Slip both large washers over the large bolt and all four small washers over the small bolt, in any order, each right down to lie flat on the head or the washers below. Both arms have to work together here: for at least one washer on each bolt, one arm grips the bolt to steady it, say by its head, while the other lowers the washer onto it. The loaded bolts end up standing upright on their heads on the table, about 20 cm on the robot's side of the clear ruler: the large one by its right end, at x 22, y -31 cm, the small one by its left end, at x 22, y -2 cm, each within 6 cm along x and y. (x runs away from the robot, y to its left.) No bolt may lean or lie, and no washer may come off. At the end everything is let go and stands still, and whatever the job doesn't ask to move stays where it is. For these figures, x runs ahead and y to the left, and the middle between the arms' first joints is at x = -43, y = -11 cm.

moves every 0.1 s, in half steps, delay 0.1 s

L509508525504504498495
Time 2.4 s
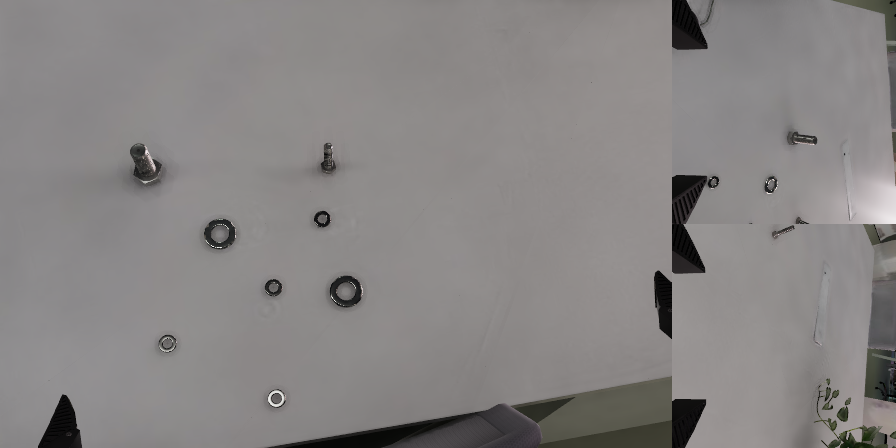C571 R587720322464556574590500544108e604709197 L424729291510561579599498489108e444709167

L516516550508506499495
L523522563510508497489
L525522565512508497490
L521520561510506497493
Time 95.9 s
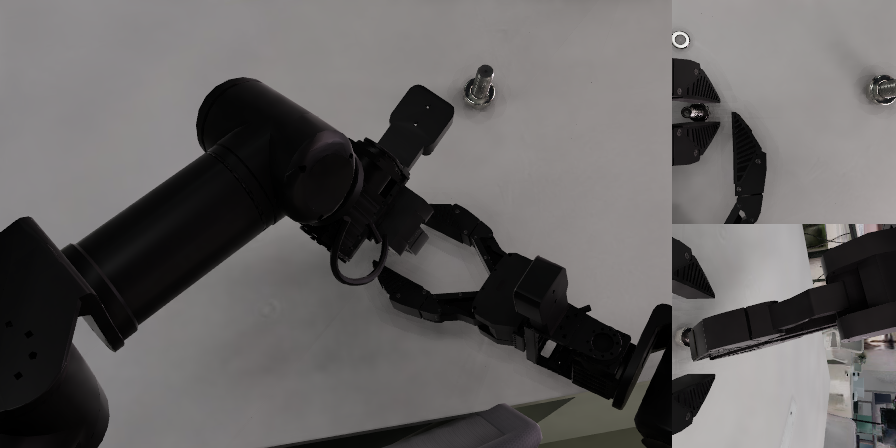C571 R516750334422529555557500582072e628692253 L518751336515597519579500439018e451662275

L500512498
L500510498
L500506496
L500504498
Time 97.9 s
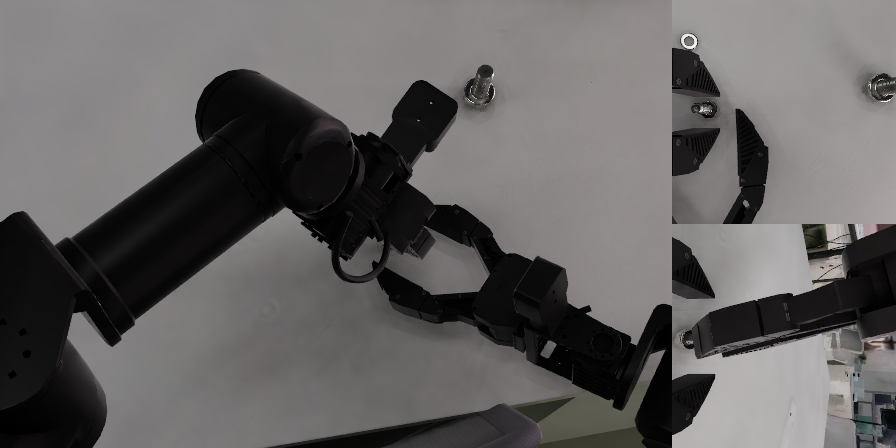C571 R516750333421529554557500582072e628692253 L518743335514597518579500438031e450659276

L445462520500496502500
R502500500500500500462 L433496522498494502500
R500500500500500500462 L439518523498494502500
R500500500500500500470 L442530515496494504500
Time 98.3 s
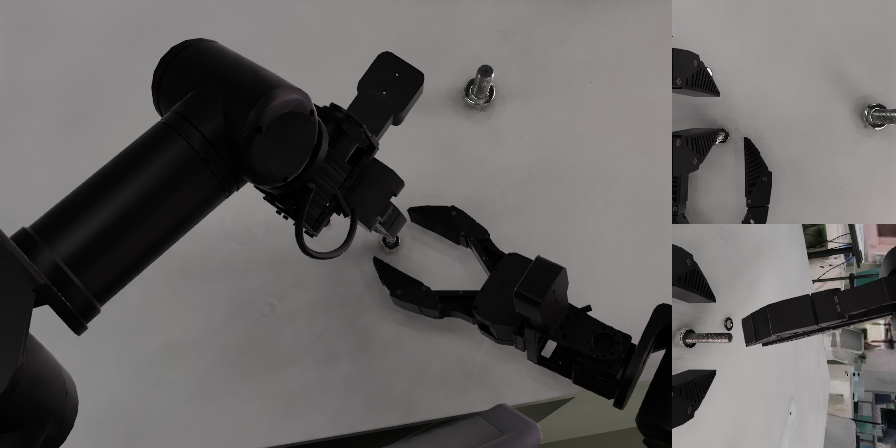C571 R516750334422529555557500582046e628692253 L507741339513598517580500441031e446656275

R500500500500500500488 L465520508
R500500500500500500462 L477522505
R500500500500500500465 L481526504e492498497
R500500500500500500475 L479530504e492498497
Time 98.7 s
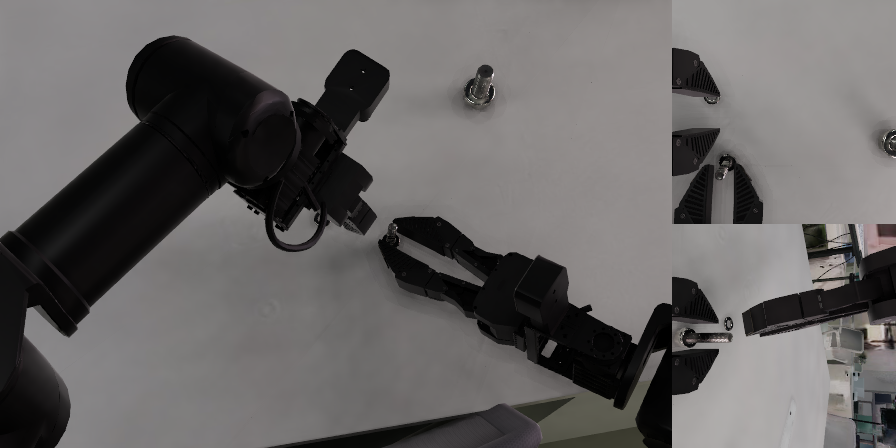C571 R516750334422529555557500582009e628692253 L501747340512598515581499442031e445656275

R500500500500500500492 L481520506
R500500500500500500491 L485514506
R500500500500500500491 L487512507
L492512503
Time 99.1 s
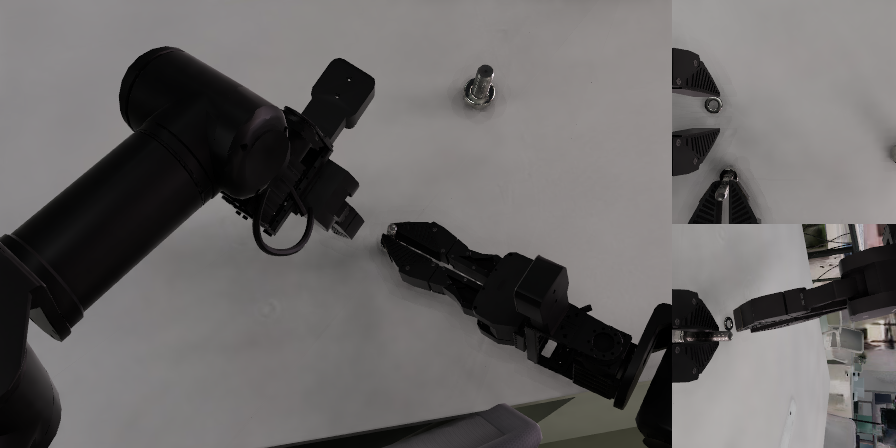C571 R516750334422529555557500582010e629692253 L499750340511598515581500442031e444657275

L492510503
L492510503
L490512503
L494508503
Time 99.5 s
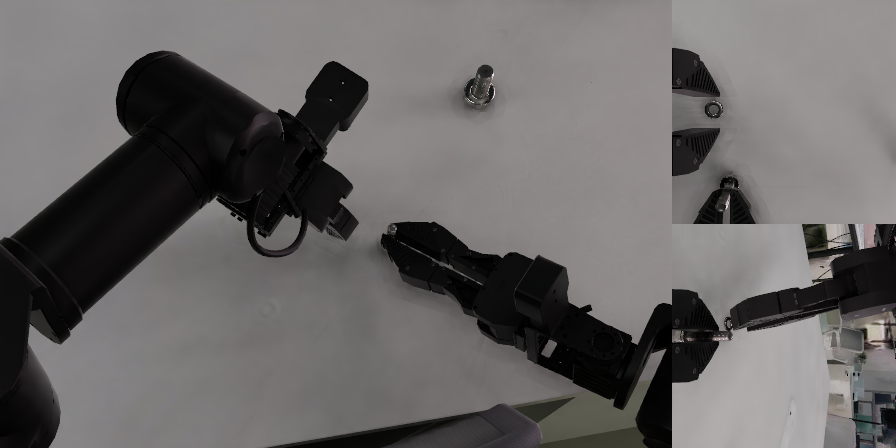C571 R516750334422529555557500582010e629692253 L497753341511598515581500442031e444658274

L496504502
hold
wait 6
L504504504
L505506507
